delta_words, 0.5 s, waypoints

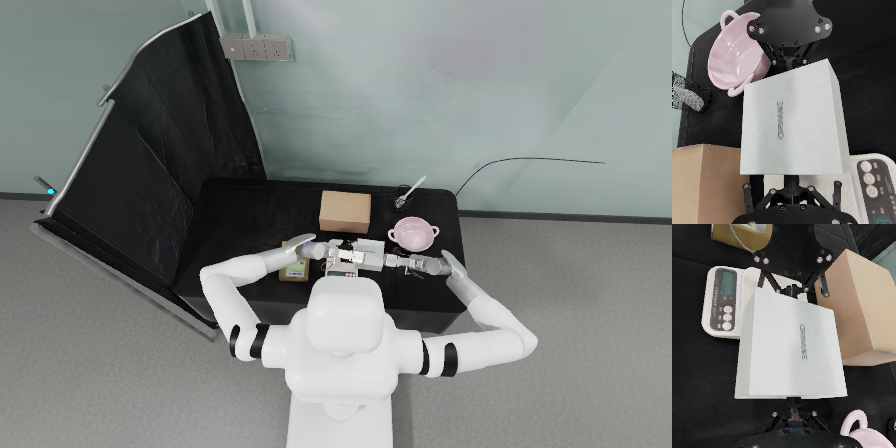R 210 1283 566, -63 64 44, 13 -48 87, 0. L 85 1281 584, 66 70 29, -12 47 -87, 0. Camera 1377, 1 87 49, 100 -1 0

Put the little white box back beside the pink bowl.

R right 47 down 20 near 20 cw 2 L right 53 down 20 near 18 cw 3
